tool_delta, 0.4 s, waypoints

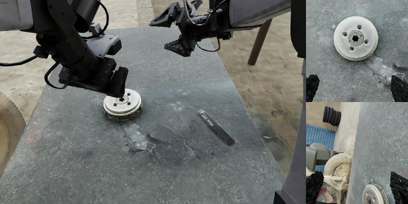R 16 281 555, -85 35 41, 44 88 16, 90. L -125 315 365, 14 92 37, 93 0 -36, 93. Camera 444, -2 70 71, 100 3 0

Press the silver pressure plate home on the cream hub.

done
